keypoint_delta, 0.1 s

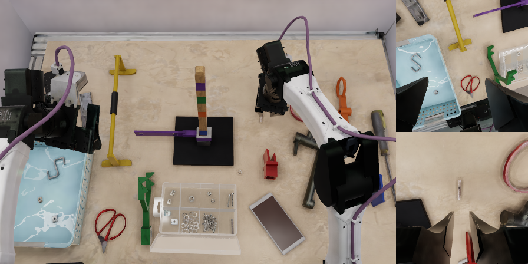R 175 915 461, 2 95 31, 99 3 -14, 25. L -281 758 319, 23 87 43, 95 -12 -28, 89. Camera 983, -2 92 40, 100 2 0

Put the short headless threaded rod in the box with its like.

R495499506514499505504497502
